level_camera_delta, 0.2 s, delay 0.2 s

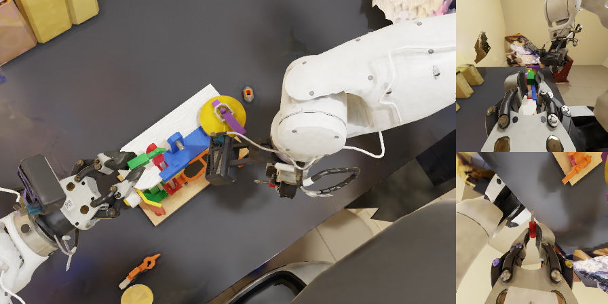R 87 784 164, -7 98 -17, 10 18 98, 12. L -134 685 170, 82 -13 55, 56 -1 -83, 13. Camera 1001, 0 96 27, 100 0 0

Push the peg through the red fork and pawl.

R458467497495534501488 L500500500500500500487
